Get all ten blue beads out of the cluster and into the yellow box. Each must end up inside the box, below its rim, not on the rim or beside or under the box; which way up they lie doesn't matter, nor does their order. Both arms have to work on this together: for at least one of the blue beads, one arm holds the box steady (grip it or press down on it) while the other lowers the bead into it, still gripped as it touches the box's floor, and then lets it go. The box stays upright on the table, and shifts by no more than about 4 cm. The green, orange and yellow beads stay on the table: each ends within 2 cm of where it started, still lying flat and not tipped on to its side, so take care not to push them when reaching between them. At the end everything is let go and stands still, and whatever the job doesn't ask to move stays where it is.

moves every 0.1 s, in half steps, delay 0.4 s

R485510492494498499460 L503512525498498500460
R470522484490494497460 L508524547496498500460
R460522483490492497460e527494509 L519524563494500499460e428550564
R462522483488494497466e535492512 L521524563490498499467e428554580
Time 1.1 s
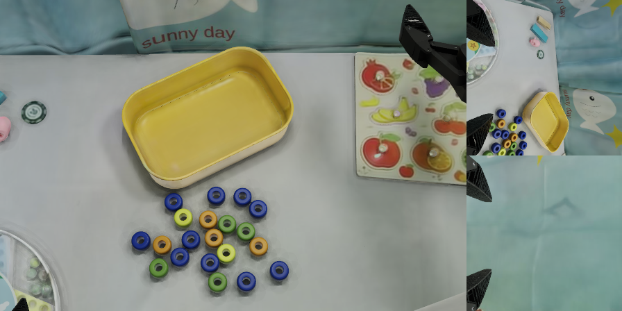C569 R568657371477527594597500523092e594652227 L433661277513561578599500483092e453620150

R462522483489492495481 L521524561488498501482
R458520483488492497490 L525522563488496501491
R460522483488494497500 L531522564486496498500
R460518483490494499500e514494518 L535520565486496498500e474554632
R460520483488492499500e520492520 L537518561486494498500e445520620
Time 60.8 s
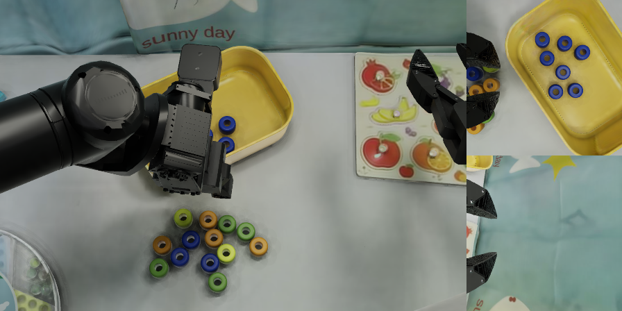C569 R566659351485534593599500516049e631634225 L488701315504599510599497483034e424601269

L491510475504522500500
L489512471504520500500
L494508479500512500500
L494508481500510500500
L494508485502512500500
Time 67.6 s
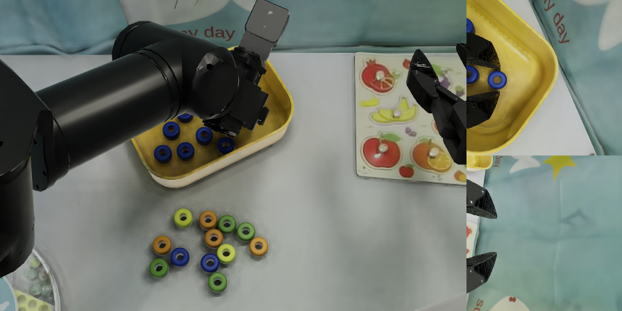C569 R566659351485534593599500516049e631634225 L503712356507592540591511459033e452605280

L495430471
L496420465
L493430459502502498509
L491442455502502498509
L495470471500500498507
L501488494
L502496500
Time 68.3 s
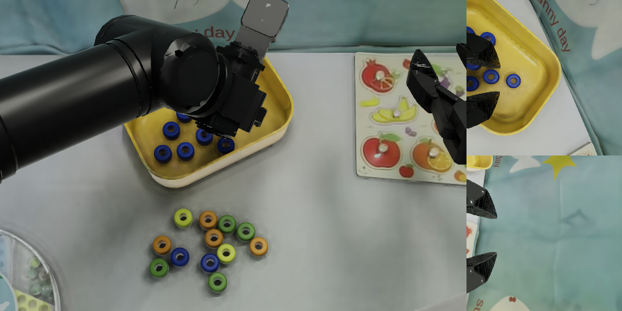C569 R566659351485534593599500516049e631634225 L501698349506592540591511460035e442600279

hold
hold
hold
hold
hold
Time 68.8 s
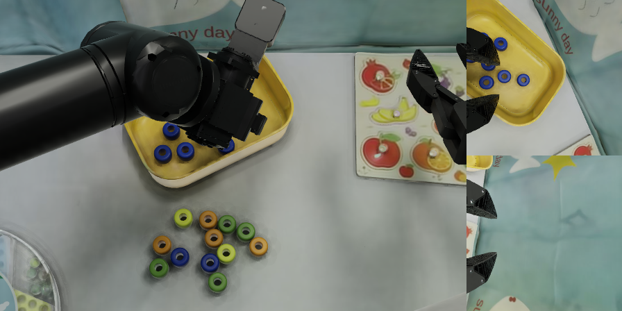C569 R566659351485534593599500516049e631634225 L500693344507591540591511460042e435597277

L491500477495516505500
L481502453491532509500
L474504445491536511500
L473504442491534511500
L475504441491536509500
L475504443491536509500
L475506443491536511500
L477506443491536511500
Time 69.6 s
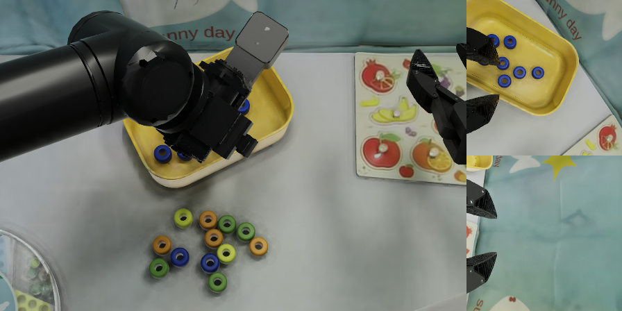C569 R566659351485534593599500516049e631634225 L497693335510594533580513441042e432594276

L475506441491536511500
L475506441491536511500
L475510441491536511500
L475512441491536511500
L473516440491536511500
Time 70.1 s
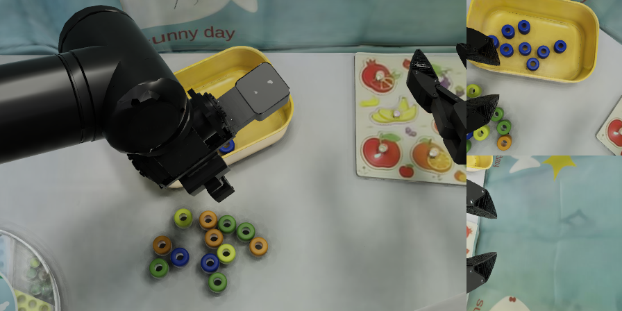C569 R566659351485534593599500516049e631634225 L492694320511597521555512417042e428589275

L475518443491536511500
L482512464493522507500
L485514470493518505500
L485518470495522505500
L486522464493522507500
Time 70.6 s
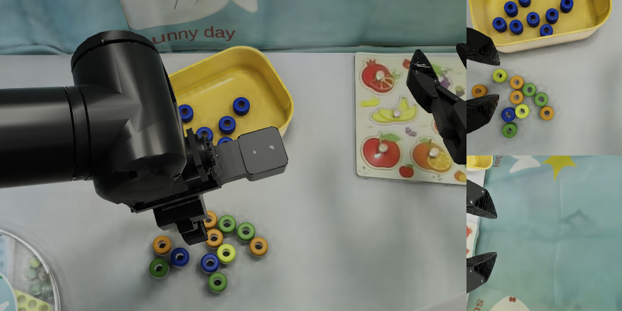C569 R566659351485534593599500516049e631634225 L486697306507599510524508403042e426584274

L491514477495514505500
L493514489498510504500
L495516491498512504500
L495518489496512503500
L495514493498510504500
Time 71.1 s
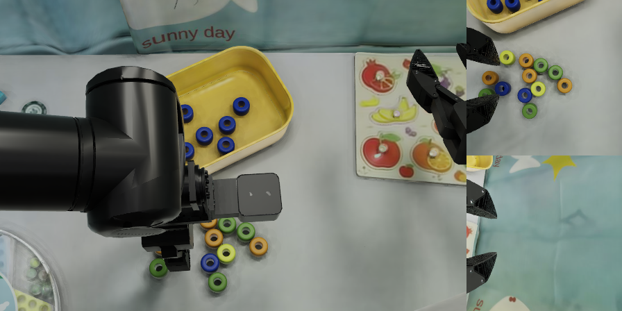C569 R566659351485534593599500516049e631634225 L483701298504600504505504400042e426582275

L492512497498506504500
L495512495498506502500
L494512497500506502500
L495512495498506504500
L497510496498506504500
